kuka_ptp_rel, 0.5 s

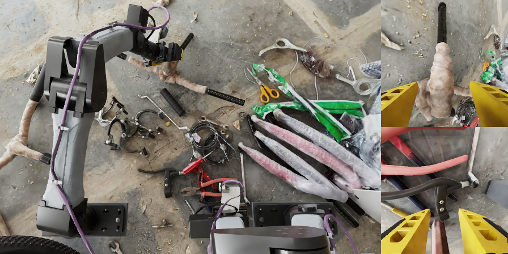R joints 94 120 24 -4 -1 95, -12 -129 54, 0 -18 -98, -2 -98 18, 45. L joints -11 159 117 -29 32 -11, 533 74 89, 18 -57 -80, -16 -82 55, 86. Camera 84 -1 799, 26 0 -97, 0 -100 0

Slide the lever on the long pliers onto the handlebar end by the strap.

R: PTP_REL {A1 -0.64, A2 4.72, A3 0.43, A4 4.50, A5 0.07, A6 -1.38}
L: PTP_REL {A1 -0.80, A2 3.02, A3 3.52, A4 -0.11, A5 -0.29, A6 -0.88}
L: GRIP(85.5)
